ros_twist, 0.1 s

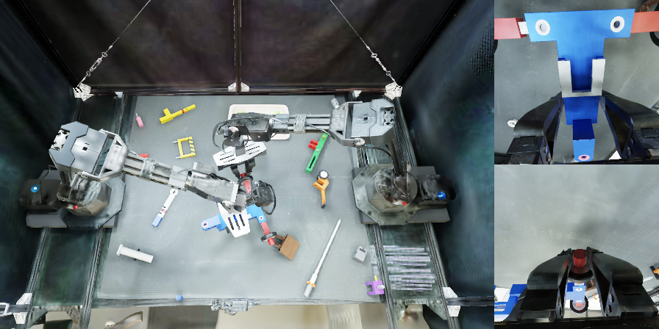R 50 -14 82, -24 -8 -97, 34 -94 0, 16. L -88 27 84, 0 0 -100, -94 -35 0, 44. Camera -319 -5 974, 41 -2 -91, -2 -100 2

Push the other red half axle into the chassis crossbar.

right_twist: {linear: {x: 0.000, y: 0.000, z: 0.000}, angular: {x: 0.00, y: 0.00, z: 0.00}}
right_gripper: {position: 0.000}
left_twist: {linear: {x: 0.000, y: 0.000, z: 0.000}, angular: {x: 0.00, y: 0.00, z: 0.00}}
left_gripper: {position: 0.000}
